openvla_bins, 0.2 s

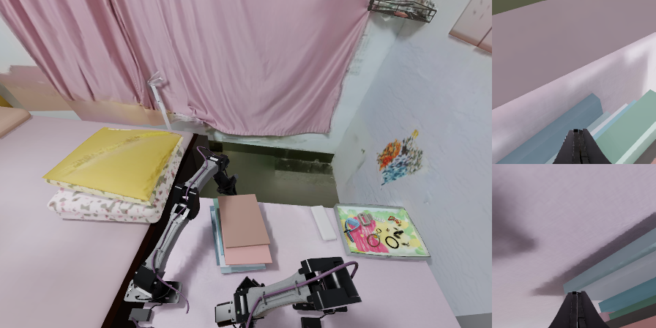R 30 462 742, 10 19 98, -77 -61 20, 0. L -57 167 1025, 55 75 38, 81 -35 -48, 0. Camera 924, 3 -67 -74

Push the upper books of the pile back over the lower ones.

128 128 128 128 128 128 0 128 128 128 128 128 129 0
